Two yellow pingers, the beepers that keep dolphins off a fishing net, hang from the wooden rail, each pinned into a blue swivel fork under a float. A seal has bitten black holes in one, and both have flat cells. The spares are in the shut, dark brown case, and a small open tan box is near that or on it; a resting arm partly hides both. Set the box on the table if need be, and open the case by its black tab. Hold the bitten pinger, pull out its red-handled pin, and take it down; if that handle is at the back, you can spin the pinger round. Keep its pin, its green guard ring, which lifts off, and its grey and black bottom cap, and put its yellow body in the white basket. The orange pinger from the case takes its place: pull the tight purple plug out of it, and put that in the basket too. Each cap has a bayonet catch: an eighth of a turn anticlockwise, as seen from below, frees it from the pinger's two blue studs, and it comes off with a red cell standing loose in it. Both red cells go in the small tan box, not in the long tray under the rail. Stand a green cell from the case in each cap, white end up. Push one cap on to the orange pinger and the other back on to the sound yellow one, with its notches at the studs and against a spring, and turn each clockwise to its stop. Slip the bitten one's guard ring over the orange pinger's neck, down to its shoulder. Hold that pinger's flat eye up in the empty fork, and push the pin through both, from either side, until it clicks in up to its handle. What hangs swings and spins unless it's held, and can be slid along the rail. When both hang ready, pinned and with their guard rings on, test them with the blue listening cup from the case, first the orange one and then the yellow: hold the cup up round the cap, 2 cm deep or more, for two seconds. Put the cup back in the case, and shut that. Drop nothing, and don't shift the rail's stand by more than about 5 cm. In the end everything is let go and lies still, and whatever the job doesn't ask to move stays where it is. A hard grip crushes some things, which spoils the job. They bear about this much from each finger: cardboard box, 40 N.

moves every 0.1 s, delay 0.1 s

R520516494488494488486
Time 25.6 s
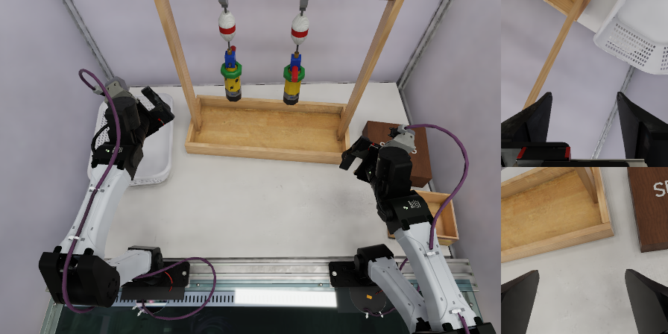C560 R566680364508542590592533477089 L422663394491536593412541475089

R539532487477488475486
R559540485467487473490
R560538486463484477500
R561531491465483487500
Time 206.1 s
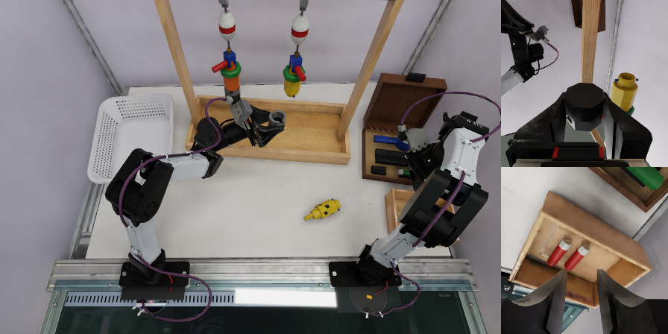C560 R613705357492599512583500556031 L511670390592477531468499595047

R497489548501432502500
R498494546503441502500
R499499543503449501500
R499511532503464501500
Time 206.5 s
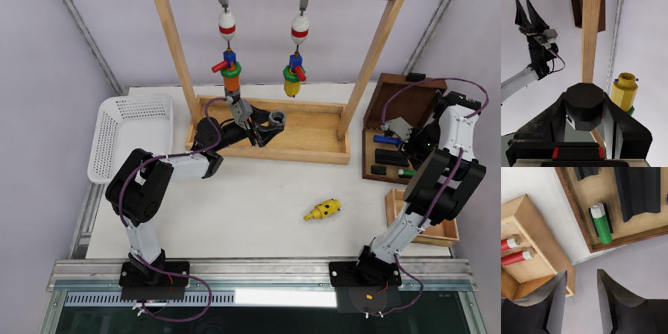C560 R615704374487599508538497592031 L511670390592477531468499595047

R499521525503475500500
R495531509500486501500
R492540500498493503500
R491532496497496503500
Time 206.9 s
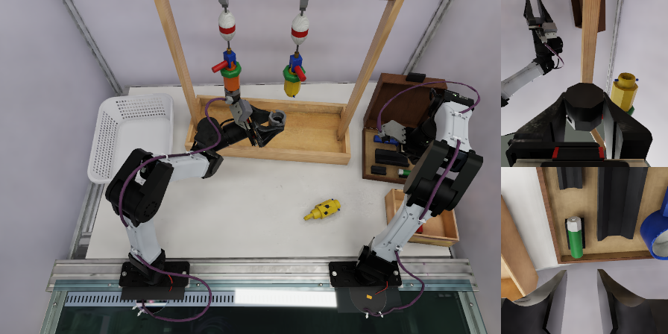C560 R616712377486599506521497598031 L511670390592477531468499595047

R494519499498497502500
R496505504
R496500503
R495500501
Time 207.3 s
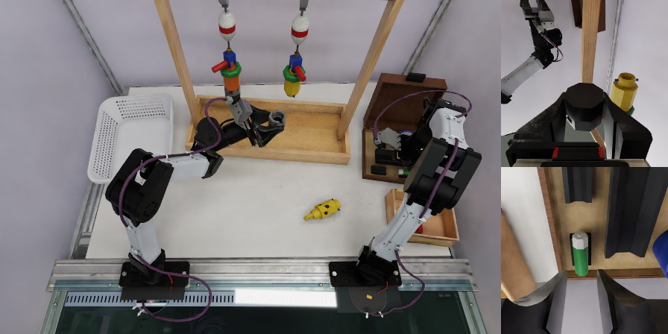C560 R615717377485599505521498598031 L511670390592477531468499595047

R494500500
R495500500
R496500499
R497500498
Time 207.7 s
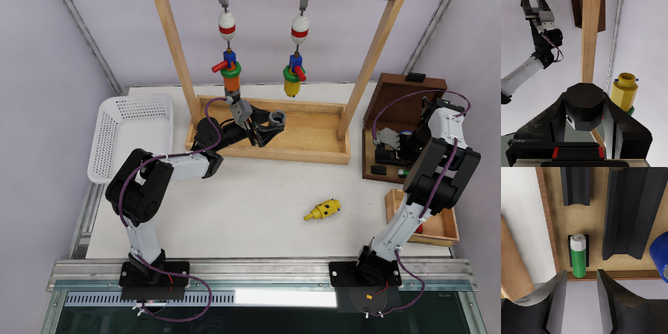C560 R615717378485599505519498598031 L511670390592477531468499595047

R498500498
R499500498
R499500498
hold
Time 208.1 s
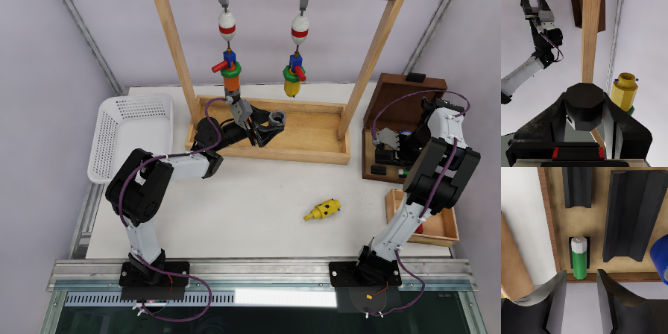C560 R614717377484599504519499598031 L511670390592477531468499595047

hold
hold
R501498501
R501498501
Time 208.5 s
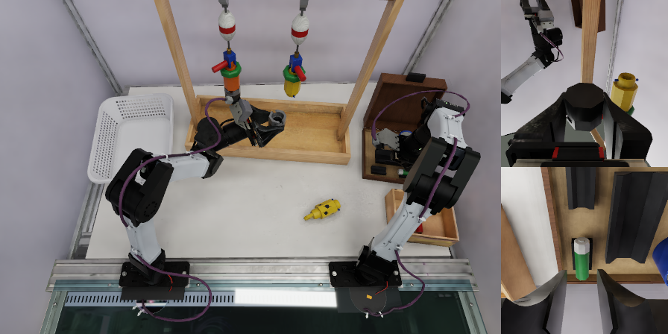C560 R614717377483599504519500598031 L511670390592477531468499595047

R501498501
R505506502502501500500
R509514503503501499500
R506520504
R503526503
R499529499500501500500
R498528497499501501500
